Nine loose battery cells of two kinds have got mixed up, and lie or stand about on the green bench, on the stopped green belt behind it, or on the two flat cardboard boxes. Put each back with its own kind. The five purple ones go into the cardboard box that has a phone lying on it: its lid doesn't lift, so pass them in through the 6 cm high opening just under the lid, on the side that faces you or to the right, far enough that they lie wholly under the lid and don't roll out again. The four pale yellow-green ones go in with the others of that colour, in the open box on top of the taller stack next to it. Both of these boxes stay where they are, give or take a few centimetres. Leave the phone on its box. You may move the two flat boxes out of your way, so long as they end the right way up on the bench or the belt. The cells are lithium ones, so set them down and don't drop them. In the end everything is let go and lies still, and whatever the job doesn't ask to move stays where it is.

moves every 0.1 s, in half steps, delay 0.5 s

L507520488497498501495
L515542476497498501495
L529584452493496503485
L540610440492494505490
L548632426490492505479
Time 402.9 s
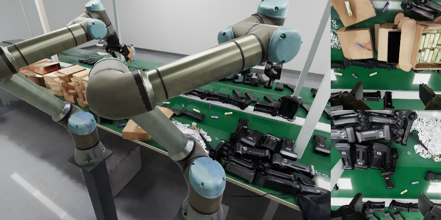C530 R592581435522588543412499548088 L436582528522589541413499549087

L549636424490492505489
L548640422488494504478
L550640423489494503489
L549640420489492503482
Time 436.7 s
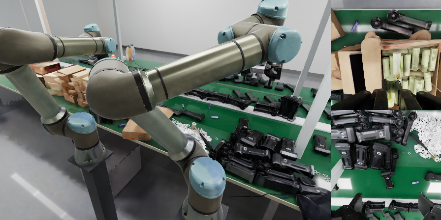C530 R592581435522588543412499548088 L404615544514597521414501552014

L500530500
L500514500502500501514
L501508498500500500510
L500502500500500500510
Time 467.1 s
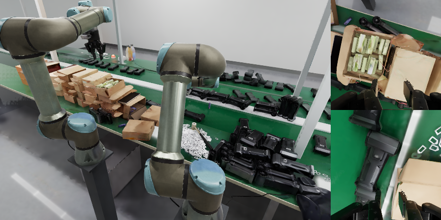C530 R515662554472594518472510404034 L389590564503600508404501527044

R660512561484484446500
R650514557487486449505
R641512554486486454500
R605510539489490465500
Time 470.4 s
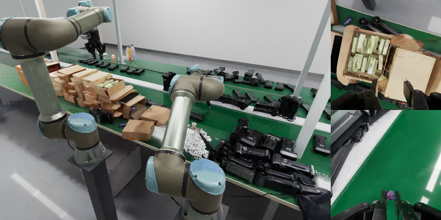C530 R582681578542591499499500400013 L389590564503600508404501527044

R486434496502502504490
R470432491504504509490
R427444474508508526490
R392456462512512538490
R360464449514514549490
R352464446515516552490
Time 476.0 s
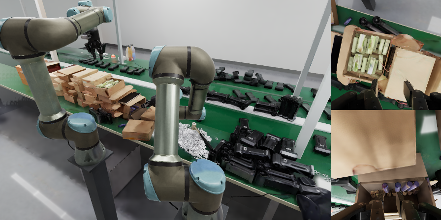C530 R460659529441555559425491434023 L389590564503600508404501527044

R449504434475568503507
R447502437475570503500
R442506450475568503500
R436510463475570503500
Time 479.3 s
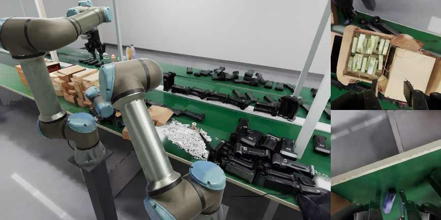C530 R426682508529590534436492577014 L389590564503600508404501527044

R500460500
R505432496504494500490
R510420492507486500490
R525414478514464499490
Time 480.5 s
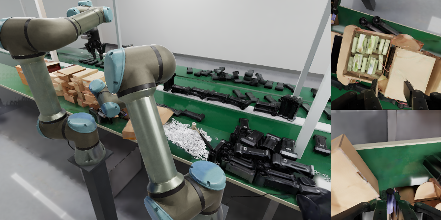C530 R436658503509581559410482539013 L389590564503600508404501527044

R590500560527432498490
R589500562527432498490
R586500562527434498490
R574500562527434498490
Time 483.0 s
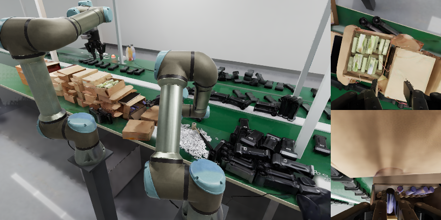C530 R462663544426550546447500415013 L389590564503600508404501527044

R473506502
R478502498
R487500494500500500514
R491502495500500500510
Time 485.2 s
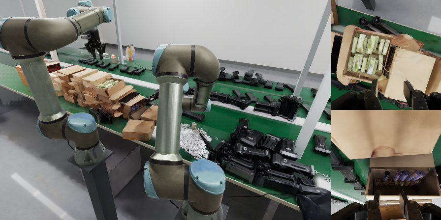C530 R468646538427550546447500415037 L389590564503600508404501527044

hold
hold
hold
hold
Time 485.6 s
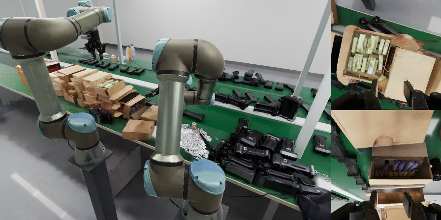C530 R470640537427550546447500415045 L389590564503600508404501527044

hold
hold
hold
hold
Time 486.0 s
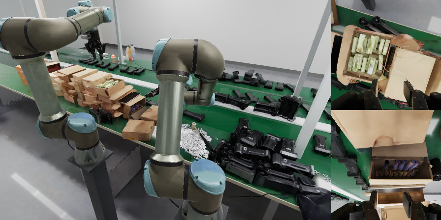C530 R470640537427550546447500415045 L389590564503600508404501527044

hold
hold
hold
hold
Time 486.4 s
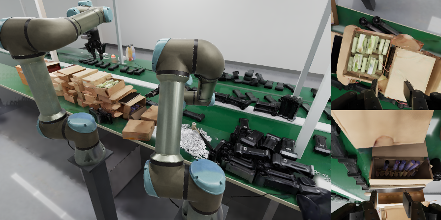C530 R470640537427550546447500415045 L389590564503600508404501527044

done
